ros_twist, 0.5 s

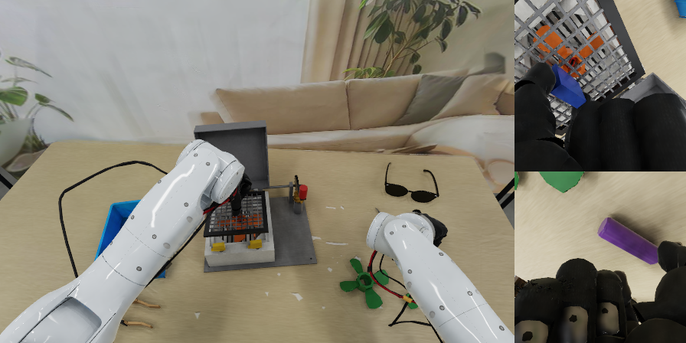R 463 -379 45, 29 8 -95, -28 96 0, 39, tips -23 -105 223, -16 -165 199, -1 -115 125, 6 -114 112, 16 -123 108. L 497 67 152, -29 -10 -95, 95 6 -29, 31, tips -9 123 209, 3 160 193, 0 121 121, 2 119 99, 18 123 95. Camera 87 -23 721, 68 5 -74, 1 -100 -5

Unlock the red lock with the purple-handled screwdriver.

right_twist: {linear: {x: -0.001, y: -0.010, z: -0.058}, angular: {x: -0.01, y: 0.00, z: 0.07}}
right_gripper: {position: 0.039}
right_thumb: {thumb_x: 0.000, thumb_y: 0.000, thumb_z: 0.000}
right_index: {index_x: 0.000, index_y: 0.000, index_z: 0.000}
right_middle: {middle_x: 0.000, middle_y: 0.000, middle_z: 0.000}
right_ring: {ring_x: 0.000, ring_y: 0.000, ring_z: 0.000}
right_little: {little_x: 0.000, little_y: 0.000, little_z: 0.000}
left_twist: {linear: {x: -0.195, y: 0.006, z: 0.039}, angular: {x: 0.00, y: -0.16, z: 0.00}}
left_gripper: {position: 0.017}
left_thumb: {thumb_x: 0.000, thumb_y: 0.000, thumb_z: 0.000}
left_index: {index_x: 0.000, index_y: 0.000, index_z: 0.000}
left_middle: {middle_x: 0.000, middle_y: 0.000, middle_z: 0.000}
left_ring: {ring_x: 0.000, ring_y: 0.000, ring_z: 0.000}
left_little: {little_x: 0.000, little_y: 0.000, little_z: 0.000}
